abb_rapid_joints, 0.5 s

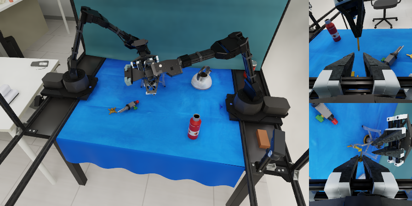R joints 21 26 -16 -43 79 14, -51 39 173, 59 28 -76, 74 18 65, 9. L joints 30 26 17 -72 90 145, 18 59 160, -92 -32 -22, -28 94 -19, 18. Camera -819 -128 792, 70 13 -70, 17 -99 -1
T_ROB_R: MoveAbsJ [21.1,26.4,-16.0,-43.1,79.4,13.6], vmax, fine, tool0;
T_ROB_R: g_MoveTo 9.4;
T_ROB_L: MoveAbsJ [30.3,25.7,17.1,-72.4,90.0,145.2], vmax, fine, tool0;
T_ROB_L: g_MoveTo 18.3;

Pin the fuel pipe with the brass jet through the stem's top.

T_ROB_R: MoveAbsJ [21.2,26.4,-15.7,-43.2,79.1,13.8], vmax, fine, tool0;
T_ROB_R: g_MoveTo 0.0;
T_ROB_L: MoveAbsJ [31.9,25.7,16.3,-71.4,91.1,144.4], vmax, fine, tool0;
T_ROB_L: g_MoveTo 19.1;
